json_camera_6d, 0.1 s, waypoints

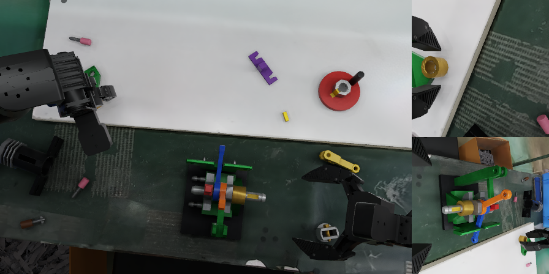R 166 134 768, -69 0 72, 19 -96 18, 108. L -251 -83 899, -8 -6 99, -95 31 -6, 54. Camera 893, 0 -19 -98
{"right": {"position": [0.166, 0.134, 0.768], "rotation": [-0.697, -0.267, -0.666, 0.193, -0.964, 0.185], "gripper": 0.108}, "left": {"position": [-0.251, -0.083, 0.899], "rotation": [0.308, 0.948, 0.084, -0.948, 0.314, -0.059], "gripper": 0.054}}

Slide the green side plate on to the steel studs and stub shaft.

{"right": {"position": [0.165, 0.134, 0.767], "rotation": [-0.692, -0.275, -0.667, 0.202, -0.961, 0.187], "gripper": 0.108}, "left": {"position": [-0.252, -0.083, 0.902], "rotation": [0.308, 0.948, 0.083, -0.948, 0.313, -0.060], "gripper": 0.000}}
